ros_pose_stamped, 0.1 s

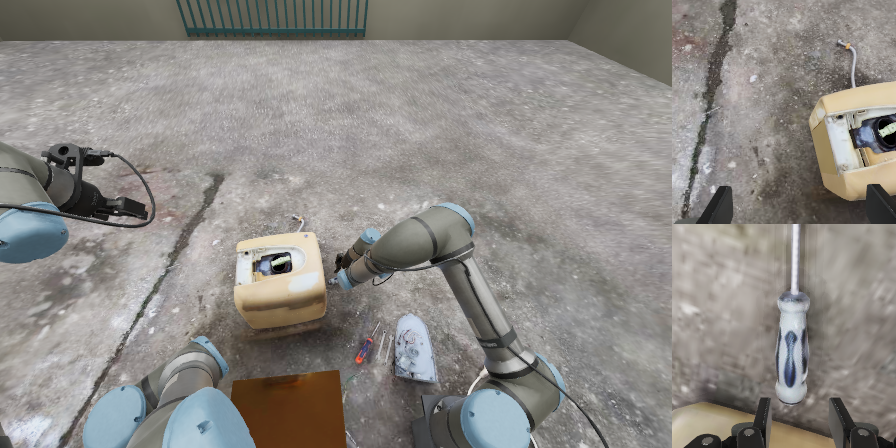R 595 -82 75, -5 37 -93, -88 -45 -13, 43. L 375 447 706, 46 -2 -89, 2 -100 4, 87. Camera -57 -34 1191, 66 -2 -75, 0 -100 3
right_pose: {position: {x: 0.5952, y: -0.0816, z: 0.0748}, orientation: {x: -0.844, y: 0.501, z: 0.121, w: 0.150}}
right_gripper: {position: 0.0430}
left_pose: {position: {x: 0.3748, y: 0.4473, z: 0.7058}, orientation: {x: 0.971, y: 0.012, z: 0.239, w: 0.016}}
left_gripper: {position: 0.0875}

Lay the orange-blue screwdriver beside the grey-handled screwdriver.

right_pose: {position: {x: 0.5493, y: -0.0910, z: 0.0654}, orientation: {x: -0.864, y: 0.469, z: 0.127, w: 0.136}}
right_gripper: {position: 0.0433}
